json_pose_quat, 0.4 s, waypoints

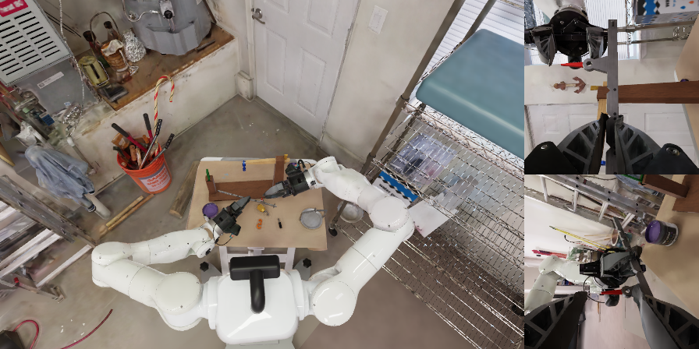R 390 -48 275, -21 92 -32, 22 -27 -94, 44. L 402 32 222, 67 -73 11, 10 -6 -99, 11. Camera -99 3 1283, 50 -3 -86, -3 -100 2
{"right": {"position": [0.390, -0.048, 0.275], "rotation": [0.584, -0.797, -0.154, 0.022], "gripper": 0.044}, "left": {"position": [0.402, 0.032, 0.222], "rotation": [0.282, -0.230, 0.625, -0.690], "gripper": 0.011}}

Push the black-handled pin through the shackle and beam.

{"right": {"position": [0.371, -0.075, 0.208], "rotation": [0.419, -0.894, -0.140, -0.077], "gripper": 0.045}, "left": {"position": [0.516, 0.062, 0.175], "rotation": [0.364, -0.366, 0.606, -0.605], "gripper": 0.000}}
